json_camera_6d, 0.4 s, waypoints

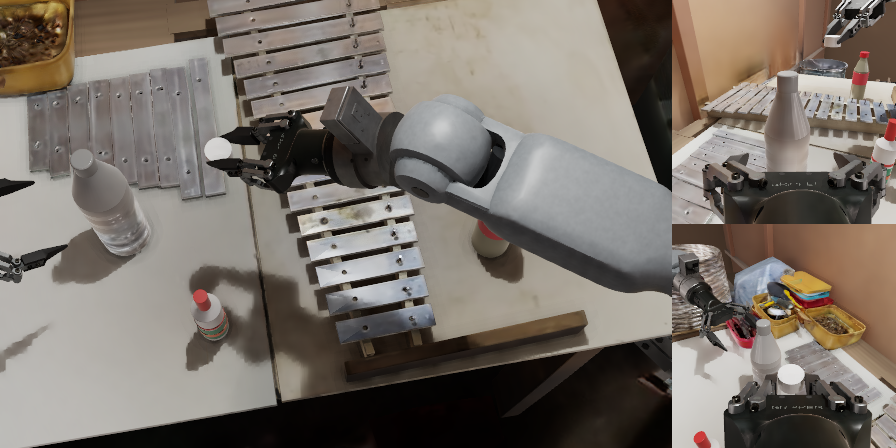R -137 -85 978, -81 -6 58, 32 -88 36, 31. L -363 -14 1064, 79 -30 53, 52 79 -32, 101. Camera 1153, 0 -37 -93
{"right": {"position": [-0.137, -0.085, 0.978], "rotation": [-0.488, -0.476, -0.732, 0.317, -0.878, 0.359], "gripper": 0.031}, "left": {"position": [-0.363, -0.014, 1.064], "rotation": [0.326, -0.528, -0.785, 0.518, 0.794, -0.319], "gripper": 0.101}}

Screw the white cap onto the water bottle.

{"right": {"position": [-0.216, -0.075, 0.972], "rotation": [-0.497, -0.438, -0.749, 0.247, -0.899, 0.361], "gripper": 0.000}, "left": {"position": [-0.363, -0.014, 1.064], "rotation": [0.326, -0.528, -0.784, 0.517, 0.794, -0.320], "gripper": 0.101}}
